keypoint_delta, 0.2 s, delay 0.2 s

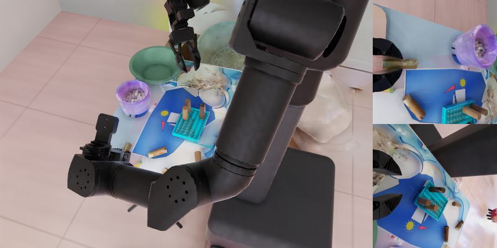R 16 792 877, 26 68 -68, -93 0 -36, 34. L -199 862 559, 17 77 62, 96 1 -28, 18. Camera 892, 0 79 62, 100 0 0

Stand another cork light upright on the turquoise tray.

R500500500500500499500500499 L554466530440512499483496500
